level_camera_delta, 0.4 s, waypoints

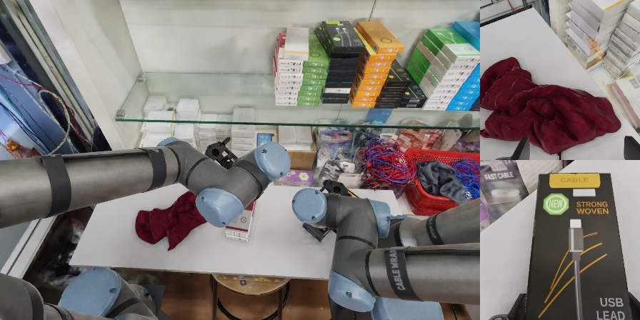R 263 750 403, 39 85 35, 66 0 -75, 88. L -98 622 432, -51 79 34, 56 1 83, 88. Camera 773, -1 75 66, 100 2 0

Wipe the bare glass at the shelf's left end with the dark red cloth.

R500500500 L470474511502434506499
